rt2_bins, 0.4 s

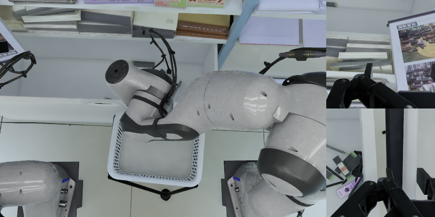R 222 -19 380, -14 -30 -94, -99 10 11, 42. L 348 422 675, 47 0 -88, -2 100 -1, 89. Camera -3 -8 1453, 23 -3 -97, -1 -100 3

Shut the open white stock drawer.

0 128 128 128 128 128 128 136 128 128 128 128 128 128 0
